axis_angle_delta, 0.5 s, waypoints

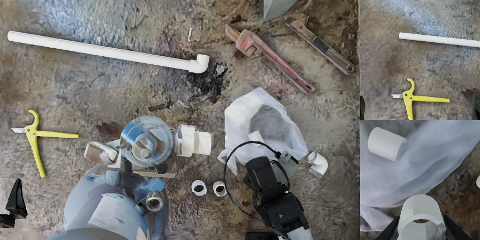R 262 -136 128, 13 -10 -99, -62 -78 0, 37. L 273 511 306, 84 0 -55, 1 -100 2, 98. Camera 497 129 1060, -10 -4 -99, 2 -100 4

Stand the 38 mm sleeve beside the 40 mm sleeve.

right position: -7.2 2.3 -4.7; rotation: -0.02 0.82 -0.57 2.9; gripper: 3.2
left position: 0.0 0.0 0.0; rotation: 0.39 -0.82 0.41 0.1
